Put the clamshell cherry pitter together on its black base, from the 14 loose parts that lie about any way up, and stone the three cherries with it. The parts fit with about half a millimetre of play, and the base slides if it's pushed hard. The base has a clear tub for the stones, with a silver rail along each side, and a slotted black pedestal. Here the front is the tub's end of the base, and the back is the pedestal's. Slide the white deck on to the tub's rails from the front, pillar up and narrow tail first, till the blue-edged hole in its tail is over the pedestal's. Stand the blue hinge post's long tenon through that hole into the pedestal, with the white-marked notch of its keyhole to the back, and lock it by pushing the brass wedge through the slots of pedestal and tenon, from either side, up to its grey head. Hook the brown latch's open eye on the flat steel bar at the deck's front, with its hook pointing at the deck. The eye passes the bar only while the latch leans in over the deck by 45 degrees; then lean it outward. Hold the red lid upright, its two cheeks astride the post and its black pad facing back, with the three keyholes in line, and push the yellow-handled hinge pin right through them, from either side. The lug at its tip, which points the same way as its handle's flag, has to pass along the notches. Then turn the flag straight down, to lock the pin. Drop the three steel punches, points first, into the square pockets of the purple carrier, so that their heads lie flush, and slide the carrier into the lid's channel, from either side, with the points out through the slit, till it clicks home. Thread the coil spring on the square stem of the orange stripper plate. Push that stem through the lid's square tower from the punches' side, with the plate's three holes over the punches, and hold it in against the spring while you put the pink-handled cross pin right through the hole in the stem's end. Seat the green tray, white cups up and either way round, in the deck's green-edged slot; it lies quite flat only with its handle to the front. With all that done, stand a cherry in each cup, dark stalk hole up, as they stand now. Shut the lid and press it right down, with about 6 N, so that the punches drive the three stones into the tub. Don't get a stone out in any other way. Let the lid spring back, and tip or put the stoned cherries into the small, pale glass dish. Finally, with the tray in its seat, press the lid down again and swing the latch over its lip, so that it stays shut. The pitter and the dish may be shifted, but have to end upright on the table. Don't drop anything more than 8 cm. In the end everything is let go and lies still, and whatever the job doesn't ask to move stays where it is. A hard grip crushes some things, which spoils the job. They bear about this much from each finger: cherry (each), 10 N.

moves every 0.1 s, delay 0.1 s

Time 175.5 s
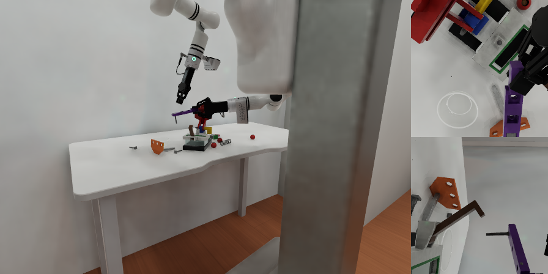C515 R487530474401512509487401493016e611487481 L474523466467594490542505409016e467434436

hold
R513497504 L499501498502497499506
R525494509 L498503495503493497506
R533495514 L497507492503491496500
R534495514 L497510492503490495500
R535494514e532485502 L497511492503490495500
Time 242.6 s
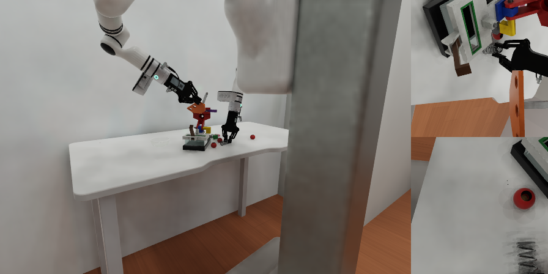C515 R527571491481596481428500570019e593472503 L497520447577557529529428563005e447452376

hold
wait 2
R500491500
R500482500
R502483503
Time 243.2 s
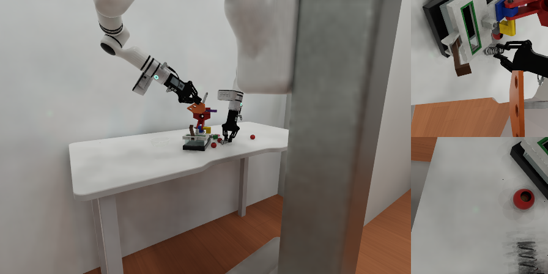C515 R527568491482596481429500570019e593472503 L497520447577557529529428563005e447452376

R503487504
R508489506501499501490
R511488508501498502490
R515486512504495506490 L510505508
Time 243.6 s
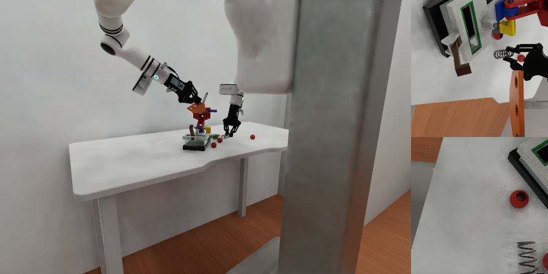C515 R529563492480596482428498569019e598469506 L497520447577557529529428563005e448452376

R515484513506491511490 L520509515
R515485512507492510490 L529510518
R513486511507494509490 L530510520
R510485509506493509490 L530510520
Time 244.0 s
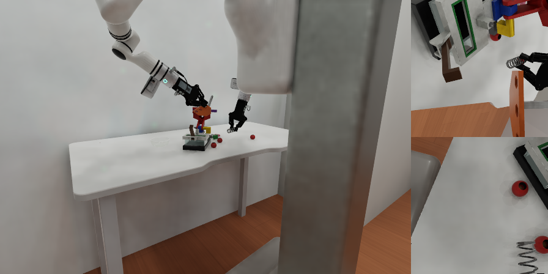C515 R535556497469594487421483559019e612466506 L504524453576557530529428564005e448455380

R511484510507494509490 L531510520
R510482510507493509490 L531511520
R509485508506494507490 L526508517
R509482508508494509490 L521506513
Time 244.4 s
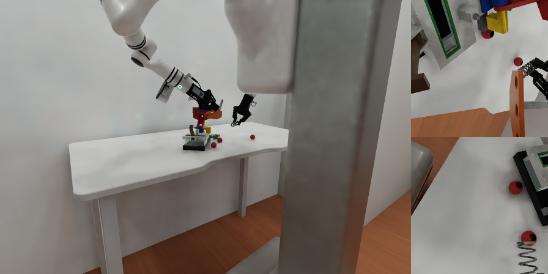C515 R539549501457590493419466547019e627461504 L516528462577557530529428563005e451461387

R509476508510491511490 L518507512e509513512
R511475509511492511490 L511505507e507510507
R510474508512493511490 L506501502
R509475506513492510490
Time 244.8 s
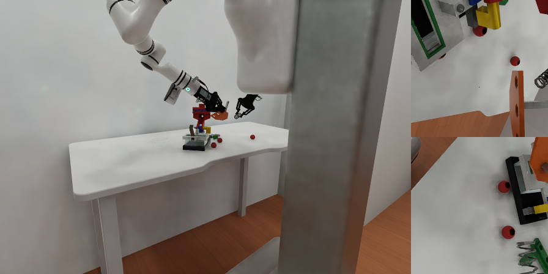C515 R541539503445583499421448531019e637455500 L521530465577557530529428563005e453464391

R507475507513492510490e525475487
R505475506513493511490e522476486
R505475504513493510490
R503477501514494509490
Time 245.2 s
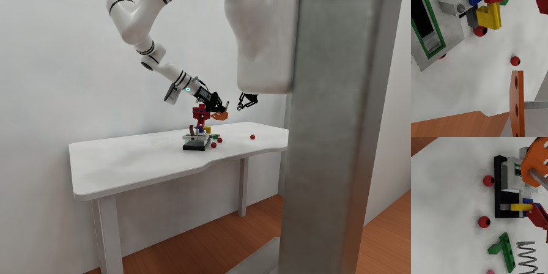C515 R543527506430571508429430506019e649446492 L521530465577557530529428563005e453464391

R501477501515494509490
R499479500515494509490
R498480499515495509490
R496483496515495509490
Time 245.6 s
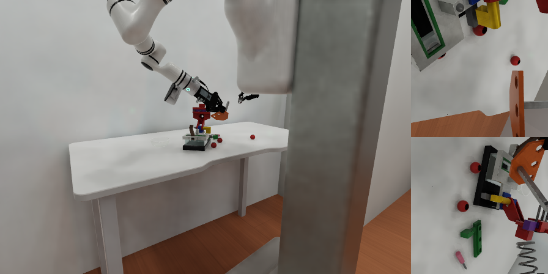C515 R543518506421559516439422483019e654444484 L521530465577557530529428563005e453464391

R494483496515496509490
R492486495515497509490
R490488494516497509490
R489492493516497508490
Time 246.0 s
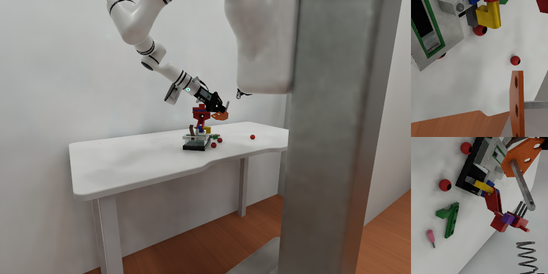C515 R540512504414545522450422463018e657448476 L521530465577557530529428563005e453464391

R487494492516498508490
R485497491516499508490
R486499491514500508490
R491499494508500505490
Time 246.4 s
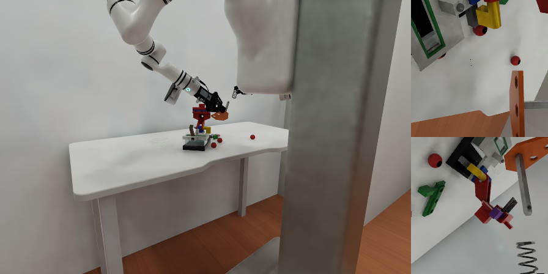C515 R534511500408528528460430440018e655459465 L521530465577557530529428563005e453464391

R492501495503500502490
R492503495
R493505495
R494504496
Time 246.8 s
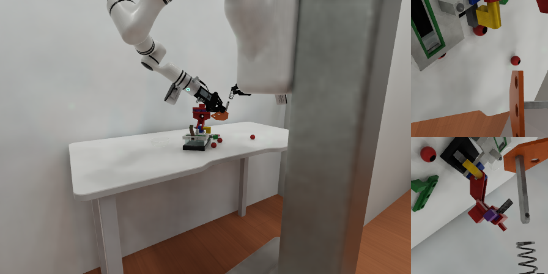C515 R532511499408525529462431439018e653464461 L521530465577557530529428563005e453464391

R495503496501500501490
R496504495
R497505495
R497503497
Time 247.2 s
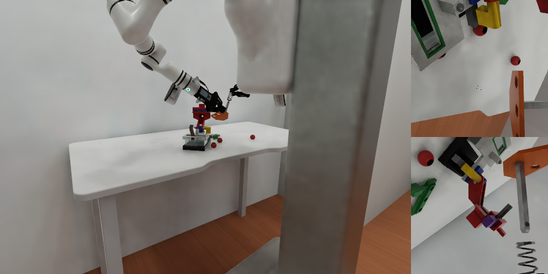C515 R530513497408524529462431438018e652466460 L521530465577557530529428563005e453464391

R499501499
hold
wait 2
R499502499
R499503499499500499490
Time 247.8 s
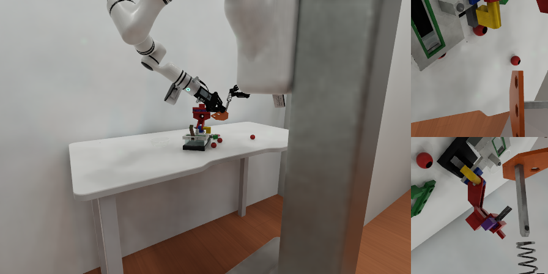C515 R529514496408524529462431438018e652467459 L521530465577557529529428563005e453464391

R499502499
hold
R499499499
R498499499
